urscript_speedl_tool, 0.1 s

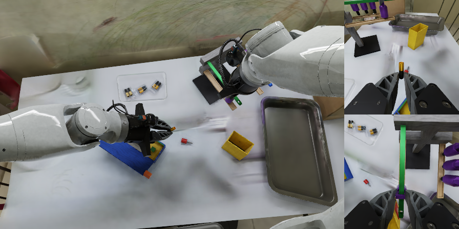R 186 684 319, -10 98 15, 84 0 54, 19. L 5 762 231, 76 63 14, 18 1 -98, 7. Camera 864, 2 94 35, 100 -2 0

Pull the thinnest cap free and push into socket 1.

speedl(in_tool([0.078, 0.003, 0.016, 0.00, 0.00, 0.00]), a=5) # right
rq_move(255) # right
speedl(in_tool([0.000, 0.000, 0.000, 0.00, 0.00, 0.00]), a=5) # left
rq_move(255) # left
